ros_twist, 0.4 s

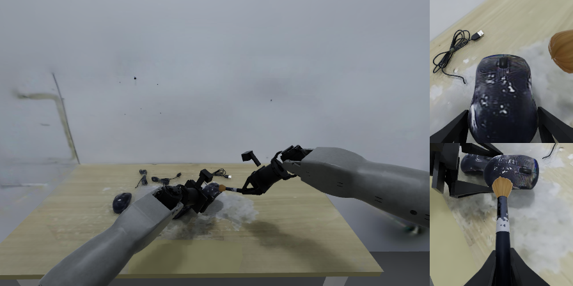R 726 -47 151, 25 62 -74, 82 -55 -18, 13. L 785 90 79, 70 -50 -51, -68 -69 -25, 64. Base. Camera 147 59 624, 89 0 -45, 0 -100 1

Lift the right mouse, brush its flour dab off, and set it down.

right_twist: {linear: {x: -0.012, y: -0.013, z: -0.018}, angular: {x: -0.03, y: 0.02, z: 0.00}}
right_gripper: {position: 0.000}
left_twist: {linear: {x: 0.000, y: 0.000, z: 0.000}, angular: {x: 0.00, y: 0.00, z: 0.00}}
left_gripper: {position: 0.045}
cmd_vel: {linear: {x: 0.000, y: 0.000}, angular: {z: 0.000}}
